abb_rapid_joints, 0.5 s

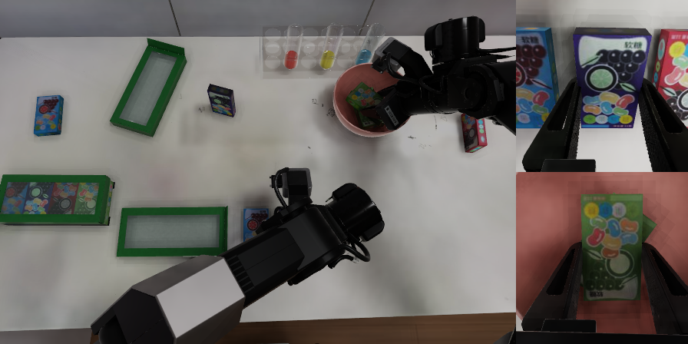R joints 8 132 -104 31 18 -33, 497 -213 57, 39 38 -84, 70 -71 0, 45. L joints -60 141 -121 60 15 -59, 264 -49 20, 24 -2 -97, -1 -100 2, 45. Camera 183 14 622, 30 -1 -95, -2 -100 0
T_ROB_R: MoveAbsJ [7.6,132.0,-103.6,31.3,17.9,-32.7], vmax, fine, tool0;
T_ROB_R: g_MoveTo 45.1;
T_ROB_L: MoveAbsJ [-60.0,141.5,-120.6,59.9,14.5,-58.7], vmax, fine, tool0;
T_ROB_L: g_MoveTo 45.2;

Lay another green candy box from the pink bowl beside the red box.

T_ROB_R: MoveAbsJ [7.7,132.0,-103.0,30.8,17.8,-32.6], vmax, fine, tool0;
T_ROB_R: g_MoveTo 40.6;
T_ROB_L: MoveAbsJ [-60.0,142.8,-123.2,62.4,14.5,-58.7], vmax, fine, tool0;
T_ROB_L: g_MoveTo 40.1;
